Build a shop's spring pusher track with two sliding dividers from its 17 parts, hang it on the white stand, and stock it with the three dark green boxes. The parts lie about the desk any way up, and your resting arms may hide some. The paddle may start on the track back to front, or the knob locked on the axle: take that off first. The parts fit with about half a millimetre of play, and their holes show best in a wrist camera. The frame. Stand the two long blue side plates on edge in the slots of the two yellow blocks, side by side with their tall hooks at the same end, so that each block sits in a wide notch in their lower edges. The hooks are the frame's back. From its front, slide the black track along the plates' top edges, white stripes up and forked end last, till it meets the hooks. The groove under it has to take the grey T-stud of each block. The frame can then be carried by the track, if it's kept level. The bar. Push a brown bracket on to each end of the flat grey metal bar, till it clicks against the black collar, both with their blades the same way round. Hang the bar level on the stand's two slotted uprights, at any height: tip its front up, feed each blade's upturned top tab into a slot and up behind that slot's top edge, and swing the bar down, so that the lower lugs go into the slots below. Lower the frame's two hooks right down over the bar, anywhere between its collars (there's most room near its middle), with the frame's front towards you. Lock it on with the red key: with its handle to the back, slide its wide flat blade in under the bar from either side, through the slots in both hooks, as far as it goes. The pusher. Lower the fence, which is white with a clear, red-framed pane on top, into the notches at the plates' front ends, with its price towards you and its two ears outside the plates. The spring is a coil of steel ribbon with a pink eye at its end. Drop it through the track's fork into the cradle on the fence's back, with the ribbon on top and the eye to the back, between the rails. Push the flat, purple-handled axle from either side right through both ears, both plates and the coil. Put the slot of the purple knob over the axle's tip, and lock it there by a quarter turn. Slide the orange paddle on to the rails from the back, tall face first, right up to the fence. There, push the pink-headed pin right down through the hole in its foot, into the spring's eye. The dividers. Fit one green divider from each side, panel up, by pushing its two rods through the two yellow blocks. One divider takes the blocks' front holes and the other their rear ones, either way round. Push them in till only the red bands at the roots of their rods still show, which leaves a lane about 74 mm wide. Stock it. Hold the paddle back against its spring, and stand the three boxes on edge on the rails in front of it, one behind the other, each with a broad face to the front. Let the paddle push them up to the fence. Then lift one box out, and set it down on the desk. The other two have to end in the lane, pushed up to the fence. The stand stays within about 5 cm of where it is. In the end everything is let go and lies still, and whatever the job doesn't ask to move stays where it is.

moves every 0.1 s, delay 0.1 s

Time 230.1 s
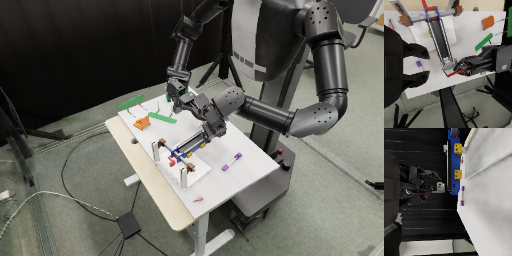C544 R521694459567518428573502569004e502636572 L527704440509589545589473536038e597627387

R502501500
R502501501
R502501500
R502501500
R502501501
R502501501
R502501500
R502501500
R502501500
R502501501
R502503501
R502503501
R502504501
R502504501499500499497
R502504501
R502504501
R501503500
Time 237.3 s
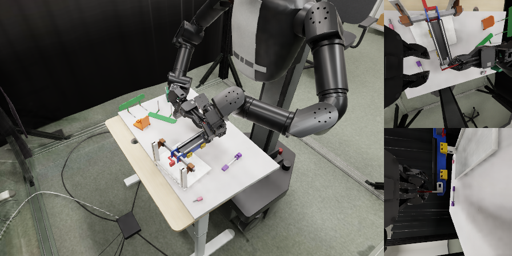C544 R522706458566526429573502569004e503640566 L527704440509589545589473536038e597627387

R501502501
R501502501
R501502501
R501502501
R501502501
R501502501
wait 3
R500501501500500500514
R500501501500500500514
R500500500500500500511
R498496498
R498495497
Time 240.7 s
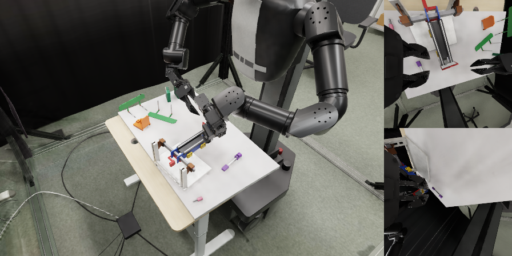C544 R514711491557552437575436516016e496616589 L527704440509589545589473536038e597627387

R495500511513510494500
R496499511512510494500
R495500510511511495500
R496500511512511494500
R498501510511510494500
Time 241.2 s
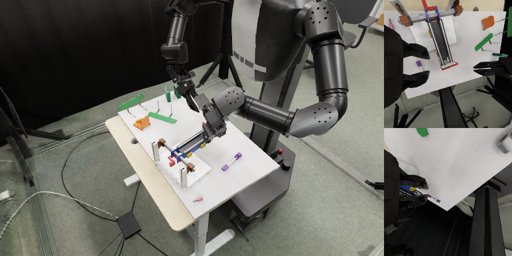C544 R513714500552562441565427481016e496611592 L527704440509589545589473536038e597627387

R495500506508509496500
R496499505507508497500
R496498502504505499500
R496498501502504499500
R497499502503505498500
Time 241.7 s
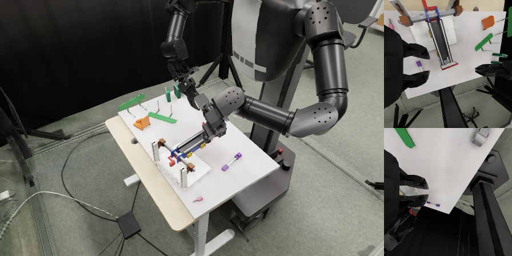C544 R513715504549566443558426465016e496609593 L527704440509589545589473536038e597627387

R496500504505505498500
R495499504505506498500
R495498502504505499500
R496499500502503500500
R496497496
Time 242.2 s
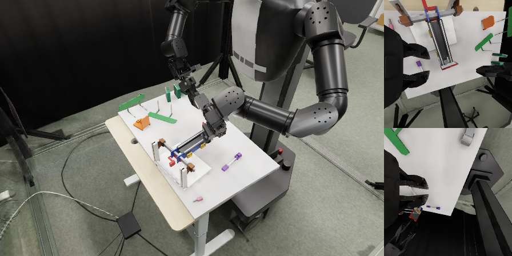C544 R513716507548569445552428454016e496608593 L527704440509589545589473536038e597627387

R496497495
R495497495
R495497495
R496497495
R496497495
R495497495
R496497495
R496497495
R496497495
R496497495
R495497495
R497497496
R498498498
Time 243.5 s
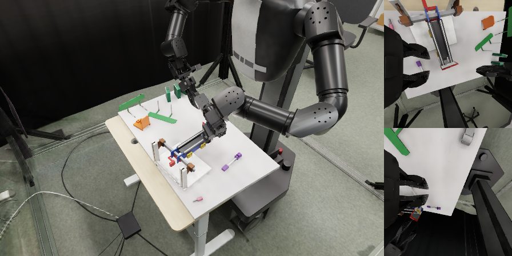C544 R513716506547569445552428454016e496608594 L527704440509589545589473536038e597627387

R498498498
R497499498
R498499498
R498499498
R498498498
R498498498
R498499498
R498499498
R498499498
R498501505505505498500
R498503512510511496500
R498505517512513495500
R499505517512513495500
R498505516511514495500
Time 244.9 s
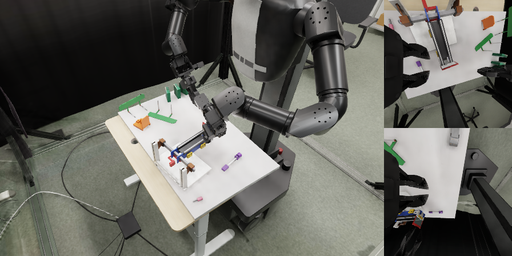C544 R513717512543574448537434435016e496605595 L527704440509589545589473536038e597627387

R499505517511514495500
R501506518512514495500
R501505517512514495500
R502505517511515495500
R501505517510515496500
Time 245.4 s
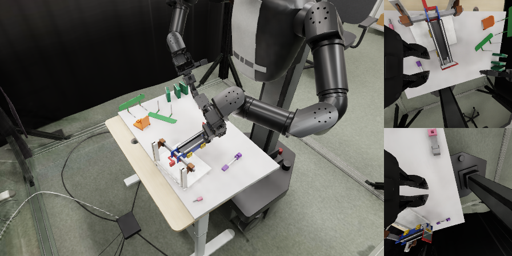C544 R512720520536581454511447416016e497601598 L527704440509589545589473536038e597627387

R503505518511515496500
R503505517511515496500
R503505516510515496500
R503505517510515496500
R503504517509515497500
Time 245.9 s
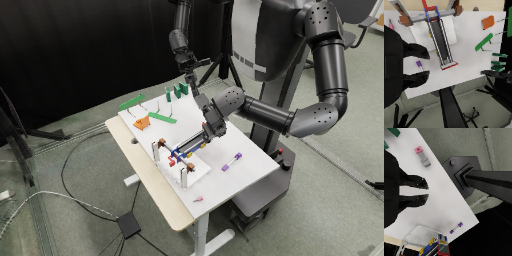C544 R512723528529587461482464408016e498596600 L527704440509589545589473536038e597627387

R503504517509516497500
R504504517509516497525
R503505517509516497525
R503505517509516497521
R502504517509517498509
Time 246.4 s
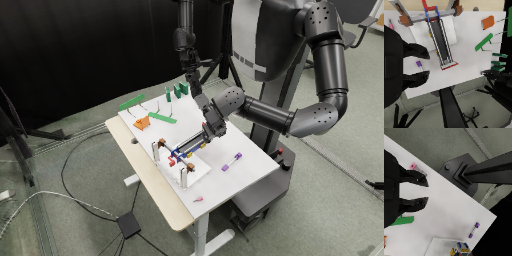C544 R512726537522592467453481414040e499591601 L527704440509589545589473536038e597627387

R503504516508517498500
R504504516507516498500
R502504516507517499500
R502504516507517499500
R503504514506515499500
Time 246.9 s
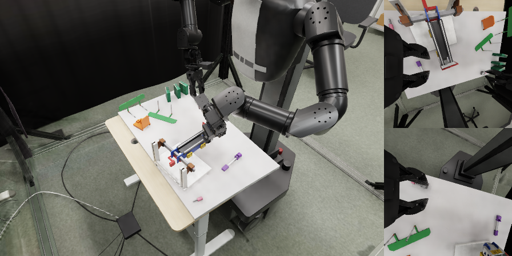C544 R512728544515595474430492429043e499589602 L527704440509589545589473536038e597627387

R502503512506513500500
R501502510505511500500
R502501504502506499500
R501501504502505500500
R500502506502507500500
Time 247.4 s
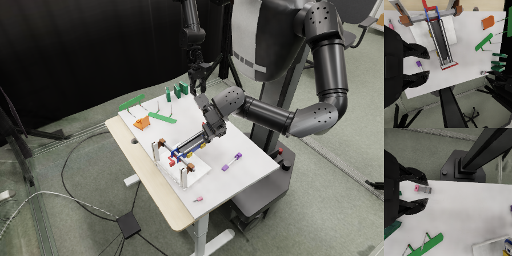C544 R512730550511597480417498445043e499589602 L527704440509589545589473536038e597627387

R501502506502507500500
R500502508503507500500
R501502506503506500500
R501501502501503500500
hold
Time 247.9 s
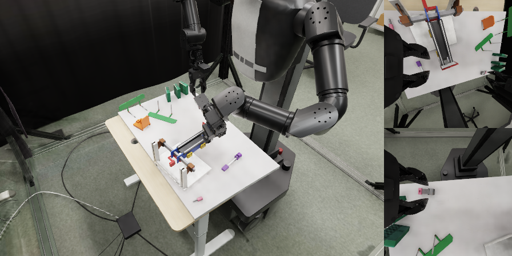C544 R512731553509598482411500453043e499590602 L527704440509589545589473536038e597627387

hold
hold
hold
R501508499500501500500
R502516498500502499500
R502517497
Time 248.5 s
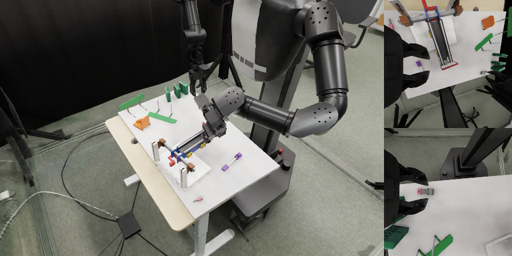C544 R513734552509598482411500455043e500592602 L527704440509589545589473536038e597627387

R501515498
R500509498500500501460
R500503499500500500460
R500500500500500500467
R500500500500500500476
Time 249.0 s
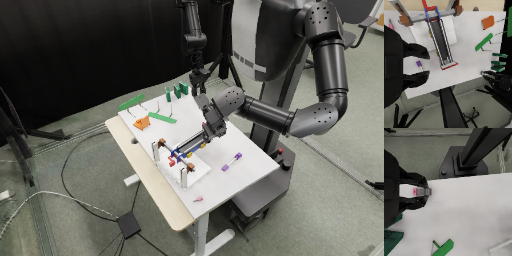C544 R513738551509598482411500455025e501596602 L527704440509589545589473536038e597627387

R500500500500500500476
R500500500500500500476
R500494500
R500488500
R499479500
R498474500
R498483499
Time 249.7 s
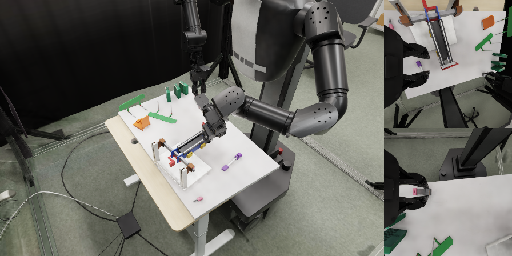C544 R514730552510598482410501455025e500592602 L527704440509589545589473536038e597627387

R497495498
R498499499
R497500499
R497500499
R498500499
R498500499
R498499499
R498499499
R498500499
R498500499
R498500499
R498500499
R487494490500497501490 L496503497503503503500
R477488481500493502490 L493506494507506506500
R471485473499492503490 L492509489507505506500
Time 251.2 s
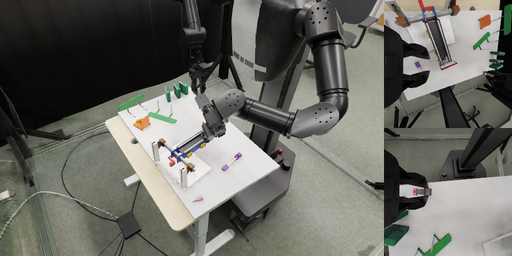C544 R511728550510598483412501452025e499588602 L526705440508587548592475531038e597627387

R480490482500495503490 L495506491504502504500
R481490482499495503490 L494505493505502504500
R480487478499493501490 L492506494507505506500
R472484474499492502490 L491509489507505507500
R480489481499494502490 L494506492505502504500
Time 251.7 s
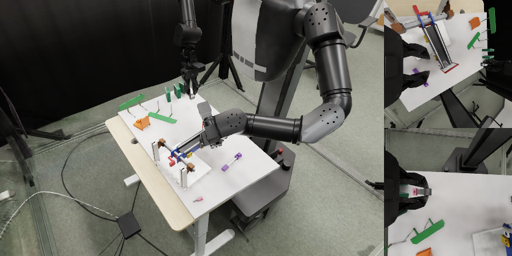C544 R499721539509598484420498441025e498589601 L522708436503581559597483518038e600628387

R481490482499494502490 L494506493505502504500
R479488479500493502490 L491505495507505507500
R471485473499492503490 L491508491507504507500
R480490482499495502490 L494506493504502504500
R480490483499495502490 L494506494504502505500
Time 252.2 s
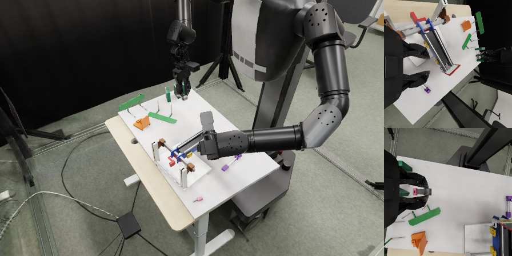C544 R490716531508599485426496432025e497591600 L519711433500575566599490511038e599630388

R478488480500493502490 L492505495507504508500
R471485474499492503490 L492508492507504507500
R480489482499495502490 L494506494504502504500
R480489483499495502490 L496502498
R478488480500493502490 L497499499
